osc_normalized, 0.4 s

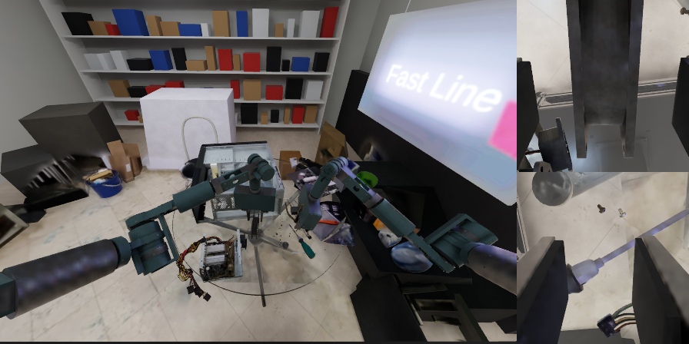R 544 -164 96, 2 20 -98, 99 -12 -1, 22. L 571 9 102, 0 0 -100, -11 -99 0, 46. Base. Camera 104 2 695, 80 -1 -61, 0 -100 1

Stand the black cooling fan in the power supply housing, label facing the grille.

[0.000, 0.000, 0.000, 0.000, 0.000, 0.000, 0.49, 0.020, -0.009, -0.069, 0.009, -0.011, -0.024, 0.70, 0.000, 0.000, 0.000]
